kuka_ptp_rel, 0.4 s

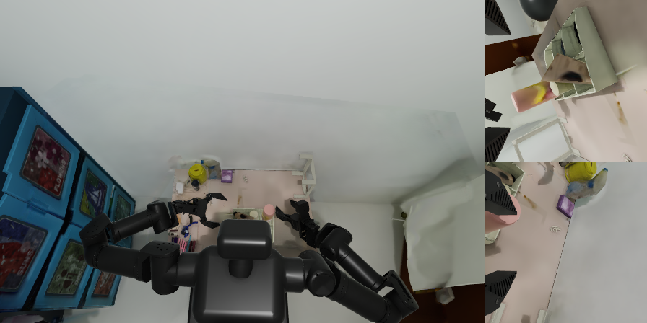R joints 53 -58 -21 -152 -66 33 -21, 334 -205 232, 66 36 -66, 41 -91 -8, 74. L joints -41 77 -76 -124 -161 9 30, 300 71 205, 0 -87 -50, 92 -19 33, 108. Camera -82 7 1464, 47 0 -88, 3 -100 2

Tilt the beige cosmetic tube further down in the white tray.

R: PTP_REL {A1 -0.85, A2 2.64, A3 7.64, A4 -3.56, A5 -1.88, A6 -1.64, A7 -3.06}
R: GRIP(25.7)
